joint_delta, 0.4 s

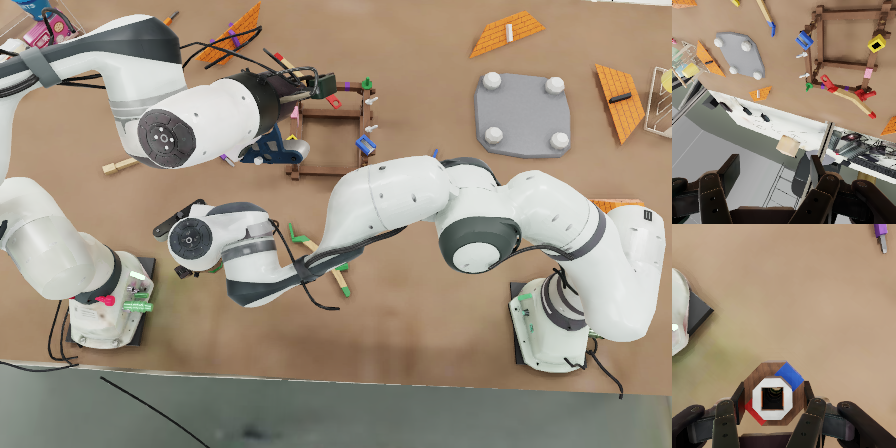R joints 72 59 29 -61 -42 121 66, 50 287 99, 19 17 -97, 67 -75 0, 57. L joints -47 -34 -20 -139 37 146 88, 257 51 504, 69 -41 -59, 17 89 -42, 72. Camera -262 -6 1205, 35 0 -94, 5 -100 2

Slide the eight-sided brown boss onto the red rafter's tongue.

R499499501499499500501460 L527533492507530532477499
